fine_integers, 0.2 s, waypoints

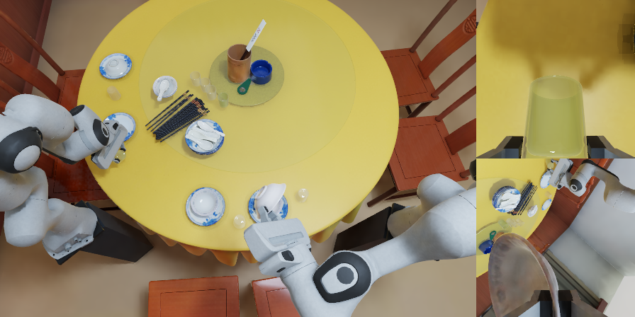R -55 -62 526, 89 44 -12, -22 64 73, 4. L 290 525 68, -20 -25 -95, 96 -24 -14, 45. Camera -225 -5 1264, 39 2 -92, 1 -100 -1
-5507,-6206,52629,3235,17526,9517,400,28972,52515,6837,23767,18903,-4862,4513

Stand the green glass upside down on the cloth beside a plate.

-5489,-6199,52628,3237,17526,9516,0,29129,52251,7290,22261,16727,-7227,3910
